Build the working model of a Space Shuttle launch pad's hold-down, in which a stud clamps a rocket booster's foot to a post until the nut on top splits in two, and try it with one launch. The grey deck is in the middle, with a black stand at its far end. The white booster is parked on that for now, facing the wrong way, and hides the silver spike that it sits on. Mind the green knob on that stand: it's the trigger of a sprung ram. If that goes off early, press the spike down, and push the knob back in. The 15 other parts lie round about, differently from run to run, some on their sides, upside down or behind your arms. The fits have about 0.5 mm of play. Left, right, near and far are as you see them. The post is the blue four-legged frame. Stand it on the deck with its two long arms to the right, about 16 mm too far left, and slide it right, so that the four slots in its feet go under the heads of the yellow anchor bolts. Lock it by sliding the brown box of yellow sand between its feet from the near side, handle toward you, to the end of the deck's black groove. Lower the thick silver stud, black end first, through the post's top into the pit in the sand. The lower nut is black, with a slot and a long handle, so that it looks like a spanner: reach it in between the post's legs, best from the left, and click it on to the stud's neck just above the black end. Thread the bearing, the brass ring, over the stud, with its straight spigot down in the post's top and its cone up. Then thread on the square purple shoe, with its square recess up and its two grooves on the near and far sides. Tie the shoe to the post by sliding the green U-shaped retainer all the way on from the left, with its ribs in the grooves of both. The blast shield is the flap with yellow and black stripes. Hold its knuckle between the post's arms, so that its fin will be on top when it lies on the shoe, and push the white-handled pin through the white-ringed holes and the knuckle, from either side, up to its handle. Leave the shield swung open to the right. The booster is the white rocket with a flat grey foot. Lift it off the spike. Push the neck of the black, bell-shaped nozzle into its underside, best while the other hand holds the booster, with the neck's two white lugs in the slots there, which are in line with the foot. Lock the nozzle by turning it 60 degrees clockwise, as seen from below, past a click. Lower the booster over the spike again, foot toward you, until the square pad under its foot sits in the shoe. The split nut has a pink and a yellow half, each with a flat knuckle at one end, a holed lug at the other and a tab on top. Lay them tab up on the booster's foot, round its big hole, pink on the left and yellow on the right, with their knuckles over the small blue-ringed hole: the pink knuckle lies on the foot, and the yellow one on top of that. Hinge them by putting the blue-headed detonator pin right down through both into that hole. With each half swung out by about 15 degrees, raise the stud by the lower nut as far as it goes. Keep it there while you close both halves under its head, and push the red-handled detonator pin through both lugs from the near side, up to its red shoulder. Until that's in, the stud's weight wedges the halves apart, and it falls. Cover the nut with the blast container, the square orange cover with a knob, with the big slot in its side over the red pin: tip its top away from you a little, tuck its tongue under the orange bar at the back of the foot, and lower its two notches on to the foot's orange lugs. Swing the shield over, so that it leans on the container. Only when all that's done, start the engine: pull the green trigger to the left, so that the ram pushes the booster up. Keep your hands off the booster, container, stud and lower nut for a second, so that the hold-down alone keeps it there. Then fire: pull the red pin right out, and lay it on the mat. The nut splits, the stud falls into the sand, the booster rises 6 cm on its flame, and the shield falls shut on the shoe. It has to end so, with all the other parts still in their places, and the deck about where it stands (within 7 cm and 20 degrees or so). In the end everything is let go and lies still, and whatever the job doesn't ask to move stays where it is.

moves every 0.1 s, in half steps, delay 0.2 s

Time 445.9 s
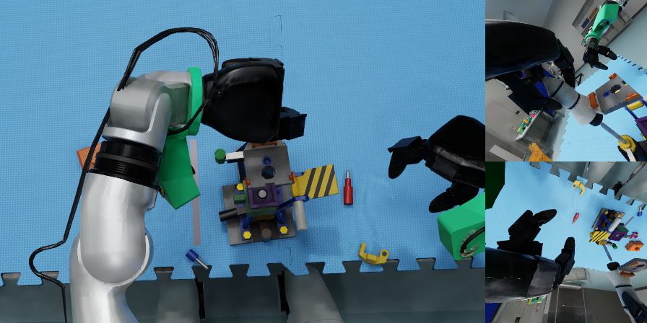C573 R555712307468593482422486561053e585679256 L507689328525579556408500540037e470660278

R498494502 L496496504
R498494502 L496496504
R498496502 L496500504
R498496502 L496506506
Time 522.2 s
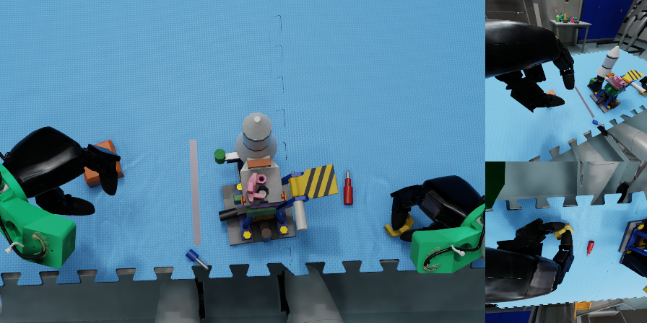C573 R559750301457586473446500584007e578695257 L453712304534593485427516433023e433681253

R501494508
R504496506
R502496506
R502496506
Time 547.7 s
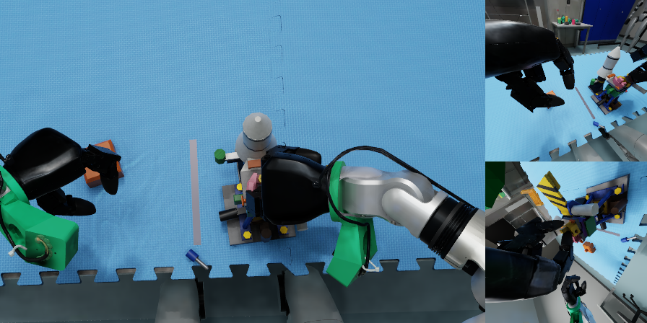C573 R511719310489588547405504469014e571679273 L454714304532594488429516432023e432680251

R531484494479520512505 L545548485514492525500
R526486498481518513505 L537544483512494523500
R526488498481520513505 L539544485514492523500
R534488499477522514505 L541550483518492527500
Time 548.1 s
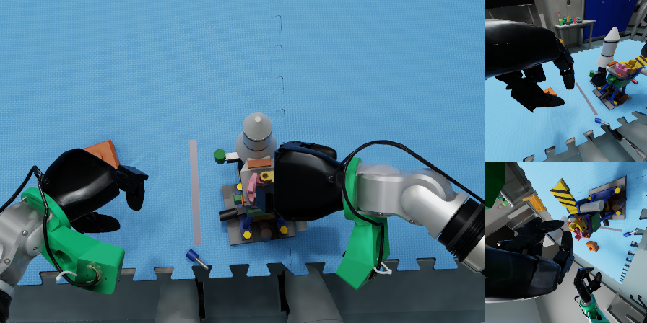C573 R515714309490590542403500476014e574676271 L461721301520598495429511431023e429678245

R530490500481520511505 L533540484514494523500
R528488498481520513505 L537540487516494525500
R536490499477522514505 L543548483518492527500
R532490500481520513505 L537542485516494523500
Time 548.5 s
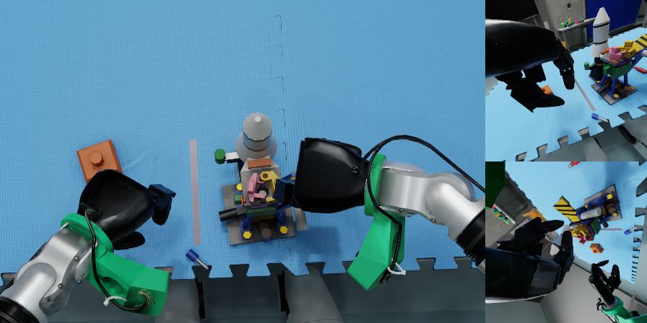C573 R520714308490594532401493488014e577675268 L467728298507600503431507428023e429681243

R530488500481520513505 L531540484518492525500
R536488499479524514505 L537548483520490530500
R532490500481520513505 L537540483516494523500
R530490500479522512505 L529538484518492525500
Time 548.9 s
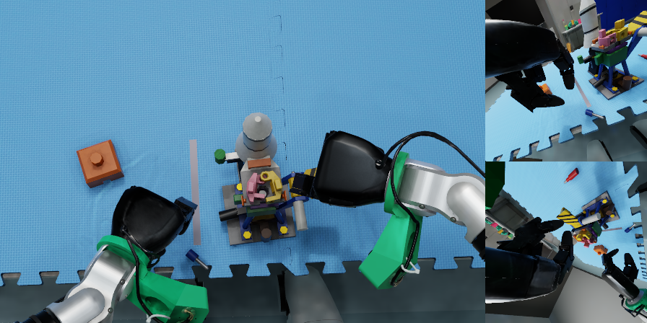C573 R527714308488597522401488502014e579674265 L474736295493599511434503425023e432688245

R538488499477524514505 L534542480518492527500
R548490498471530516505 L529550484514496521500
R552490500471532518505 L510548497513498515500
R552490500471532518505 L494532500507498509500
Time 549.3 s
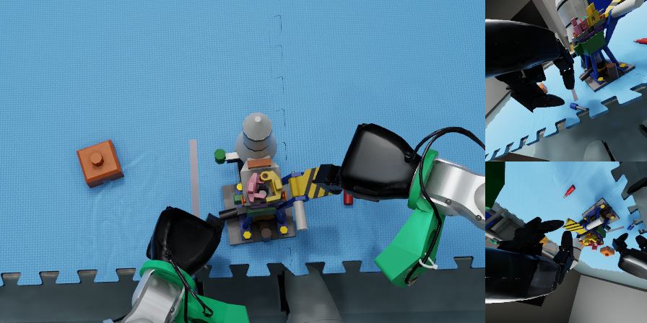C573 R534713308485598510403484518014e582673263 L482744292479596518436501423023e438698248

R554492498471532516505 L506512498506502502500
R534492499481522513505 L506500494
R530490500483520513505 L510498495
R530492500483520511505 L510498495
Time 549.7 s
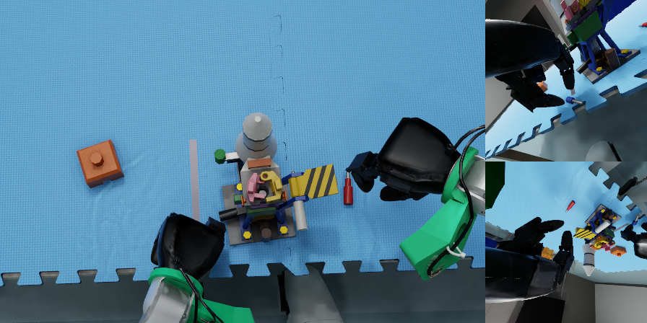C573 R543713308479598497409482538014e583672260 L480749293473594520439499421023e441702248

R534492501481522511505 L510498495
R524492502487514507505 L510498495
R520492501491512507505 L510498495
R520494501491512507505 L510498495
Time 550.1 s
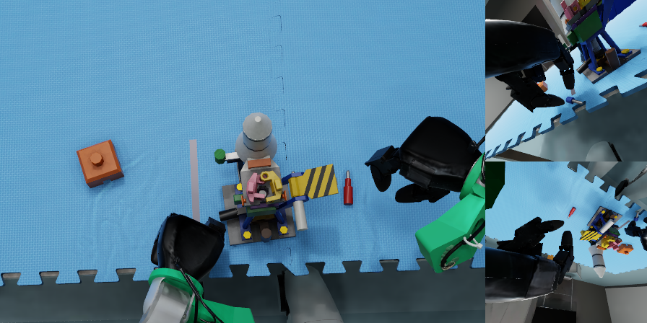C573 R548713307474596489415482549014e584671259 L480749293473594520439499421023e441702248

R518492501491512507505 L508498495
R520492501491512507505 L506498496
R520492501491512507505 L504498498
R520492501491514507505
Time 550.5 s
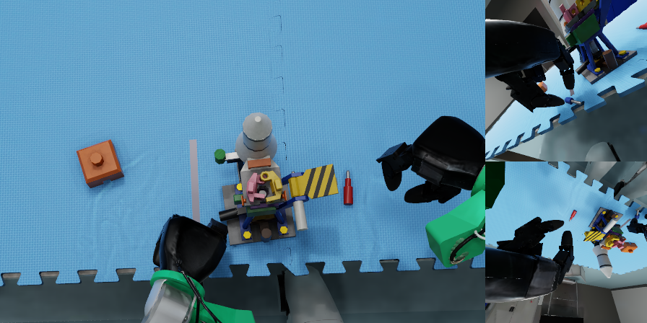C573 R551712307471594485418484555014e584671258 L481749292473594522438500422023e442702247

R514494501494510506505
R508494503498506504505
R506494504500504502505
R504494502502504502505
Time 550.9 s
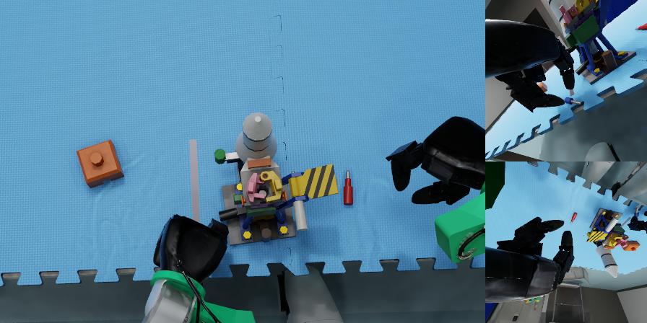C573 R553712307468593482421485560014e584671258 L481749292474594522437501422023e442702247

R502494502502504504505
R502492502502502504505
R502494502502502504505
R502494502502502504505
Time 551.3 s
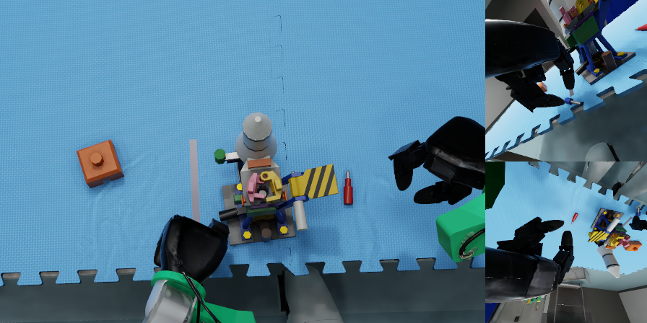C573 R554712307468593482422485560014e584671258 L482749292474594522437501422023e442702247

R502494504502504502505
R502492504502504502505
R502494504502502502505
R502492502502502502505
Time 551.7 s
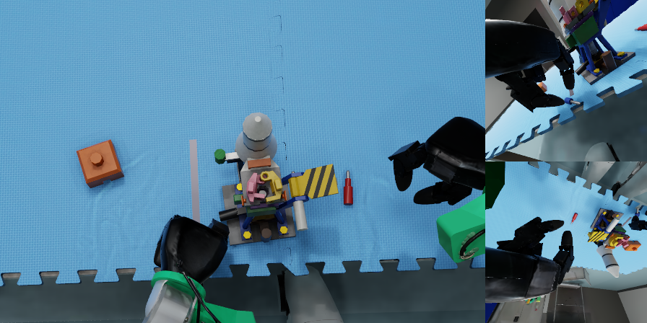C573 R554712307468593482422485560014e584671258 L482749292474594522437501422023e442702247

R502492502502502502505
R502492502502502502505
R502494504502502502505
R504494504502504502505
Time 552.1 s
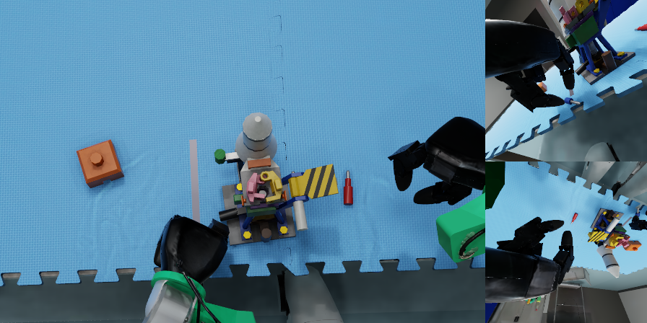C573 R554712307468593482422485560014e584671258 L482749292474594522437501422023e442702247

R502492504502502502505 L496510502500502500500
R502492504502502502505 L494518504
R504494504502502502505 L494524504500504502500
R502492504502502502505 L494520506
R502492504 L494518506
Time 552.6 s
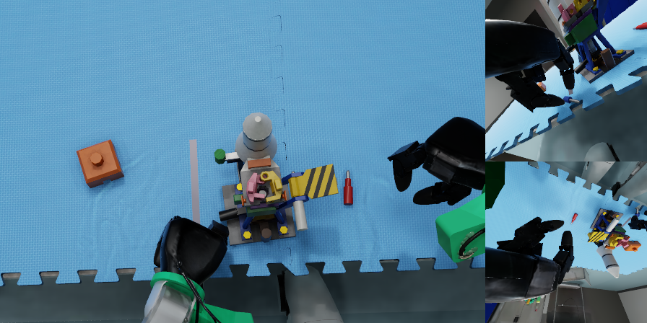C573 R554713307468593481422485560014e584671258 L481751292474594523436501423023e442703247

R502492502 L494518504
R502492504 L492518503
R502492504 L494516504
R502490504 L494510504
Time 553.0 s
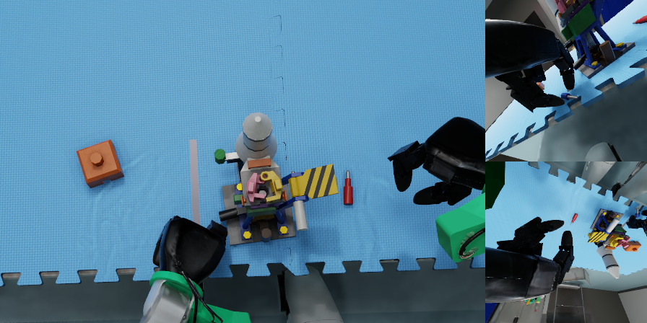C573 R554713307468593481421485560014e584672258 L480753293474594523435501424023e442703247

R502492504 L498504504
R502492504 L498502502
R502492504 L498502502
R502492504 L496502502
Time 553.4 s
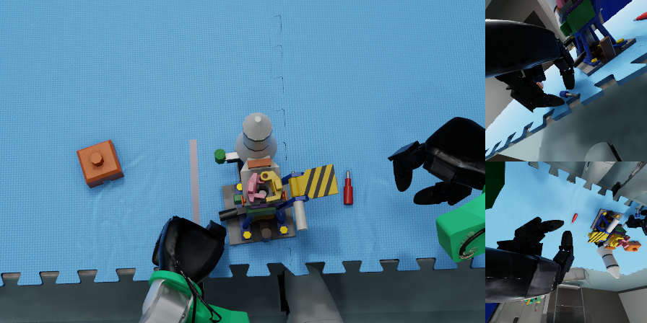C573 R554713307468593481421485560014e584672258 L480755293474594523435501424023e443704247

R502492504 L496502502
R502490504
R502490504
R502492504
R502490504
R502490504
R502492504
R502492504
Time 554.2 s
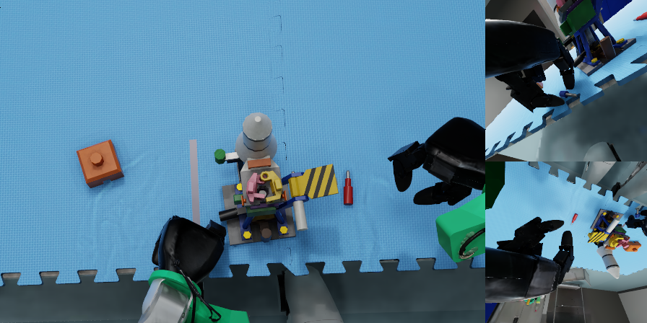C573 R554713307468593481421486560014e584672258 L480755293474594523435501424023e443704247

R502490504 L496502500502500502500
R502490504 L496502500
R502490504 L496502500
R502492504
R502492504
R500492504
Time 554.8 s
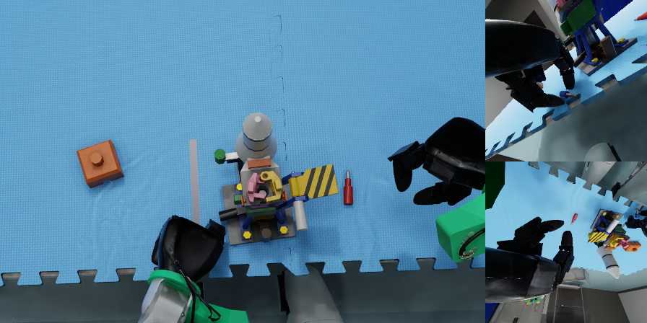C573 R554713307468593481421485560014e584672258 L480755293474594524435501424023e443704247

R500492504
R500492504
R502492504
R500492504
R502492504
R502492504
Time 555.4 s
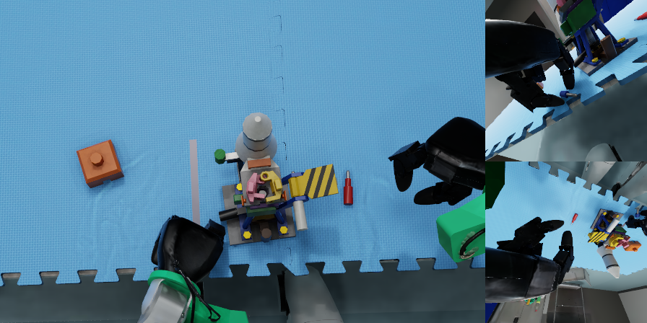C573 R554713307468593481422485560014e584671258 L480755293474593524435502424023e443704247

R502492504
R500492504
R500492504
R502492504 L500500498498500502479
R502492504 L500500498498500502479
R500492504 L502502496498500500487
R500492504 L506500498500502498493
R500492504 L506500500500502498493
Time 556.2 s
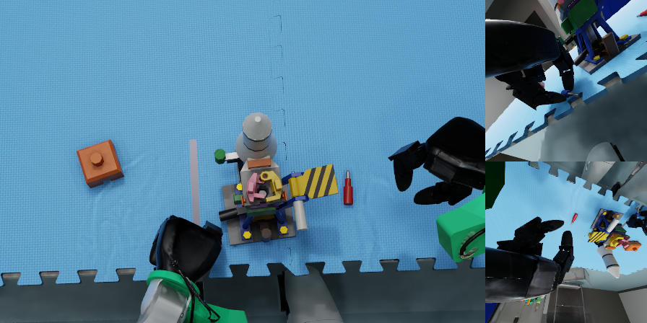C573 R554713307468593481422485560014e584671258 L479755293472593523436500423012e442704247

R502492504 L506498500500502498493
R502494504 L506498500
R502492504 L506498500
R500492504 L506498500
R500492504 L506498500
R500492504 L506498500
R500492504 L506498500
R500492504 L506498500
R502492504 L506498500
R502492504 L504498500
R502492504
R500492504
R500492504
R500494502
R500494502
R500494502
R500496502
R502496504
R502496504
R500496504
R500496502
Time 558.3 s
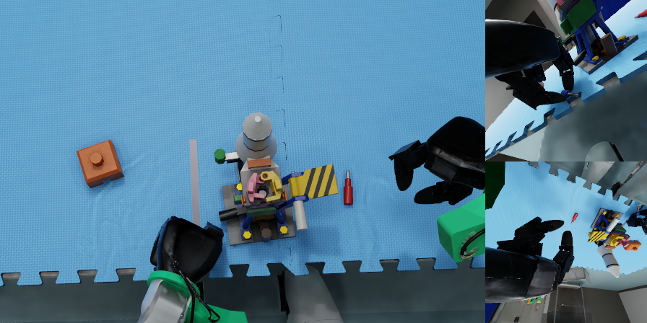C573 R554712307468593482422485560014e584671258 L479755293473593523436500424012e442704246

R500496502
R500496502
R500496502 L500486500
R500496502 L500470500
R500496502 L498458502
L496454504
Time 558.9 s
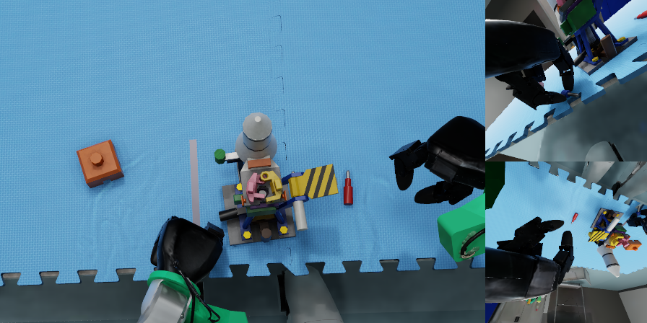C573 R554712307468593482422485561014e584671258 L480754293473594523435500424012e442703247

L496470502
L498484502
L498492504
L496494506
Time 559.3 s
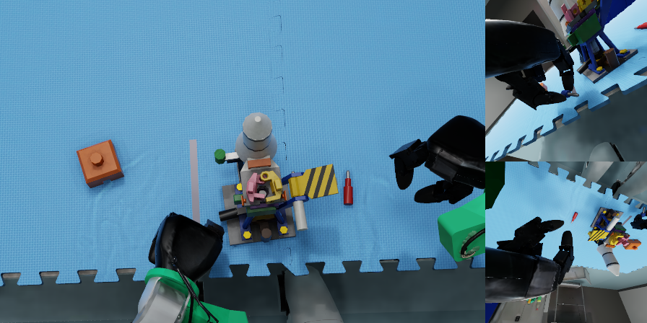C573 R554712307467593482422484561014e584671258 L480749292474594522435500424012e440701247

L496496506
L494496506
L494496506
L496496506
L496496506
L496496506
L496496504
L496496504
L496496504
L496498504
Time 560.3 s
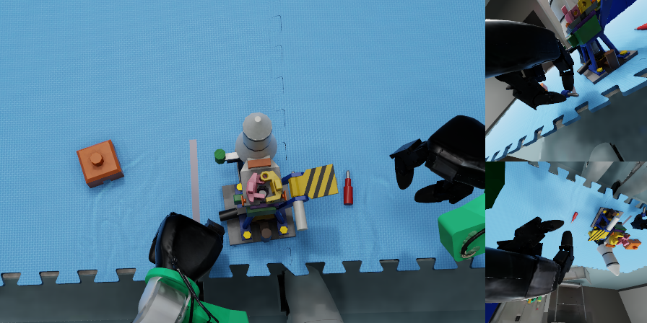C573 R554712307467593482422484561014e584671258 L480748293474594523435500424012e440701247

L496498504
L496498504
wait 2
R470496494499504516509 L502490504501498484493
R441492488498508530509 L508480505502498468493
R447492488496506526508 L510484503500500472493
R445490488496506528507 L514482503498500470493
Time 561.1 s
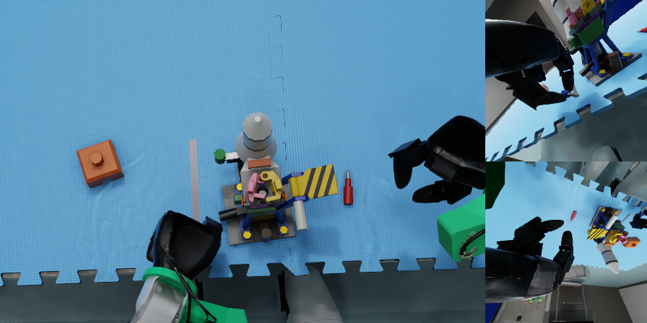C573 R552711307462591483424480562016e585671257 L479747293477594524436504423012e439700247

R437490487496508532506 L514478505499500464493
R443494486496506528506 L510482501498498470493
R441492486496506530505 L514480503500500468493
R433490485495506534505 L516476503501500464493
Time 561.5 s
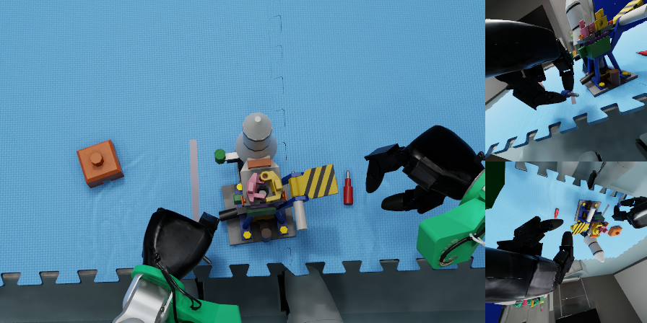C573 R541709305446582483432469566018e585672256 L481744294495597524438516423012e437699244

R443492486496504528505 L510482503498500470493
R439492485496506528505 L510480505498498468493
R431492483495508534505 L510480505499498464493
R441494484496504528505 L508484503498498470493
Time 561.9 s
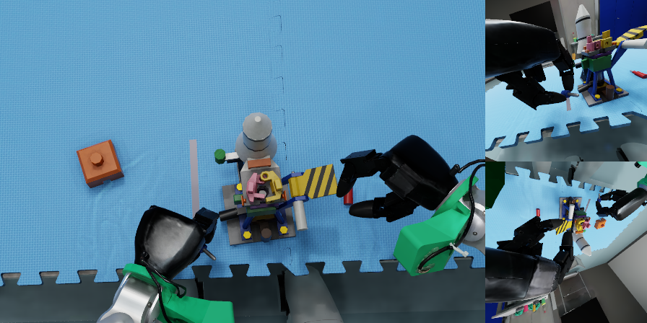C573 R532707303431571484441458569019e585674256 L483740295513596525443527423012e435698241

R439492483496504528505 L508482503498498468493
R433490483496506532505 L510478505499498462493
R441494482496504528505 L508482503498498468493
R443494482496506528505 L508480505498498468493
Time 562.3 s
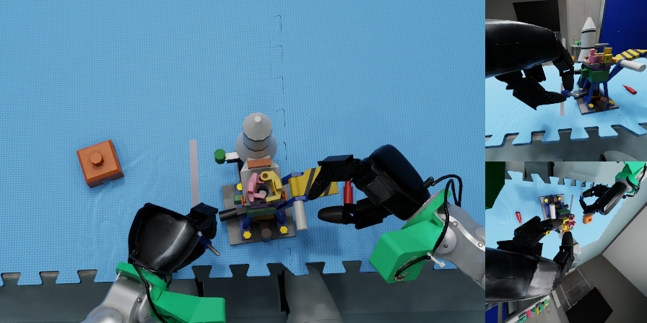C573 R521706301419557486453450573019e584678257 L485737296530592525449538423012e435698240

R433492479496506532505 L510478505499498464493
R443494480498504526505 L506482504498498470493
R447502480499500516505 L508480505499498464493
R447512482501500508505 L510476505499498458493
